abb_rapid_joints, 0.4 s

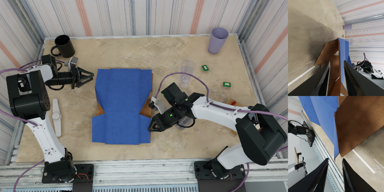R joints 41 84 44 -29 -37 13, 160 -39 85, -17 65 -74, 49 -59 -64, 30. L joints 13 118 74 -36 72 -3, 410 236 110, 27 -91 -32, -4 -35 94, 31. Camera -169 -2 936, 50 0 -87, -2 -100 -1
T_ROB_R: MoveAbsJ [40.6,83.8,43.9,-28.9,-37.5,13.3], vmax, fine, tool0;
T_ROB_R: g_MoveTo 30.4;
T_ROB_L: MoveAbsJ [12.6,117.7,73.8,-35.7,71.7,-3.2], vmax, fine, tool0;
T_ROB_L: g_MoveTo 30.7;

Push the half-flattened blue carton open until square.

T_ROB_R: MoveAbsJ [40.7,83.8,43.7,-29.0,-38.4,13.6], vmax, fine, tool0;
T_ROB_L: MoveAbsJ [12.3,118.0,73.1,-35.6,74.2,-4.3], vmax, fine, tool0;
T_ROB_L: g_MoveTo 30.4;
